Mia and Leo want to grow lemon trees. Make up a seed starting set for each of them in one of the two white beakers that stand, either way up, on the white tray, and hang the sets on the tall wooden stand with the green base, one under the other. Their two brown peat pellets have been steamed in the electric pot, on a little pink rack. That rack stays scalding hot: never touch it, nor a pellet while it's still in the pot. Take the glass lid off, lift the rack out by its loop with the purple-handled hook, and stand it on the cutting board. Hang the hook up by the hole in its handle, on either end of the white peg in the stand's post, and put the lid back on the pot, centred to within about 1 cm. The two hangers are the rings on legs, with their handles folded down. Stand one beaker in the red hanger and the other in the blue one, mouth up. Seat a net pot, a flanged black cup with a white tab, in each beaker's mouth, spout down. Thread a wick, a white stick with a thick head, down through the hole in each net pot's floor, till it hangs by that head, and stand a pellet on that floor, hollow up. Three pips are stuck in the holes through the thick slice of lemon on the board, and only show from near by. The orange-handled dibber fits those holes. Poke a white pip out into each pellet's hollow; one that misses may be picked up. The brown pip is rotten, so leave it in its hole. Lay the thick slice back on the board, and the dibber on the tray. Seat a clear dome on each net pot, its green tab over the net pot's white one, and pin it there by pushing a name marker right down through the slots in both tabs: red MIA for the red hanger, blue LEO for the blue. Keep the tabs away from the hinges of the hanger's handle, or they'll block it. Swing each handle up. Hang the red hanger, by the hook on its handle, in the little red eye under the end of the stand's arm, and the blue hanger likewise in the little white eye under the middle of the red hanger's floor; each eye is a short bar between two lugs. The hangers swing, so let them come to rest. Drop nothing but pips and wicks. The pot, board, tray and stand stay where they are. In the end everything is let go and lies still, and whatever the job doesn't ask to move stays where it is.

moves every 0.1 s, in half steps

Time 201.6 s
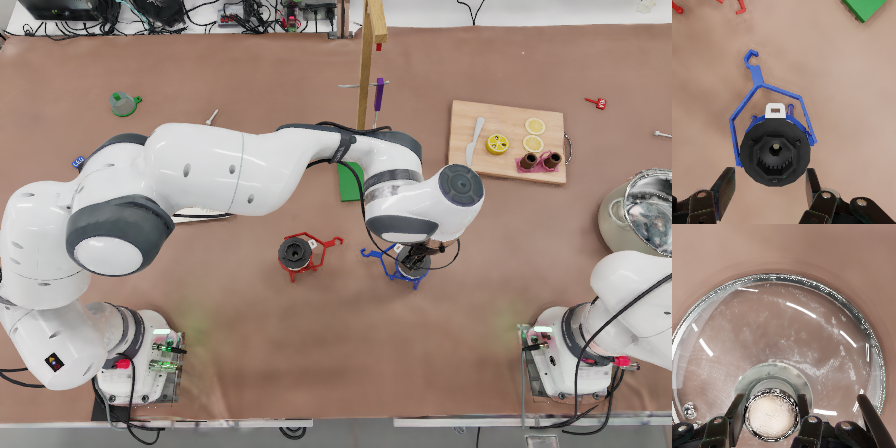C569 R760748298500600500415500447043e672603295 L543721318499600500564501576058e426622308

R504498498
R504498496
R502500496
hold
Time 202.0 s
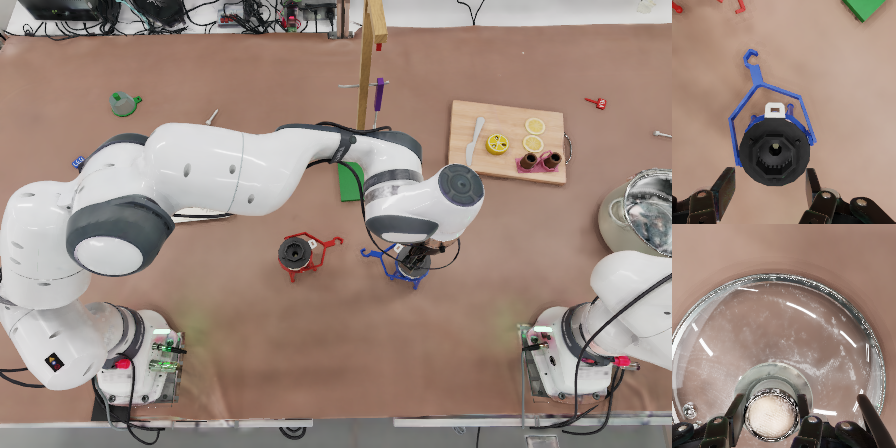C569 R760748297500600500415500447043e672603295 L543721318499600500564500576058e426622308

hold
hold
hold
hold
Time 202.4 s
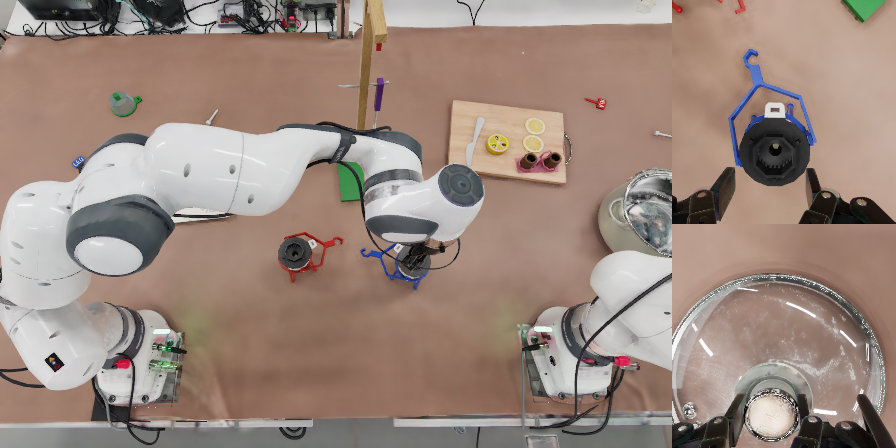C569 R760748297500600500415500448043e672603295 L543721318499600500564500576058e426622308

R502484502 L486496510500504500478
R502466502 L472494520502508498478
R500442502 L450490538504512498479
R498422504502498500490 L424484551506516498494
